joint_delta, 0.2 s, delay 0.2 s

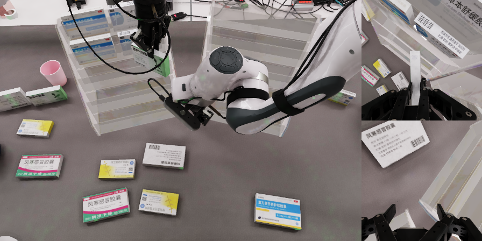R joints 16 42 33 -109 -54 158 -55, 448 13 66, 22 27 -94, 57 74 35, 88. L joints -40 27 0 -81 1 101 -93, 511 97 287, -7 7 -100, 79 -60 -10, 19. Camera -23 2 799, 52 3 -86, 0 -100 -4

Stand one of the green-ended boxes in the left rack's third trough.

R493513516517514477488501 L461479543462550556283499
